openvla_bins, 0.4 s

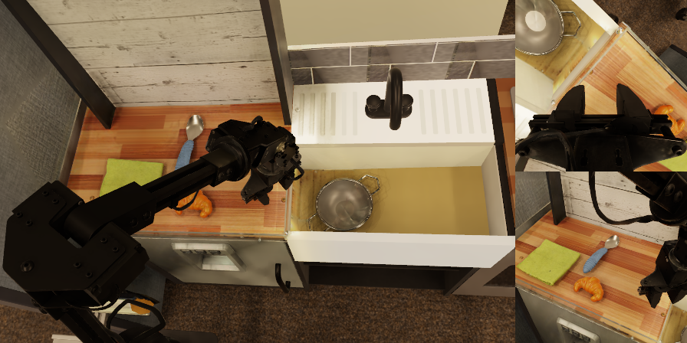R 21 24 702, 4 37 93, -80 57 -19, 33. Camera 700, -17 -41 -90

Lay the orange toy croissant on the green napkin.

90 130 136 119 116 77 154
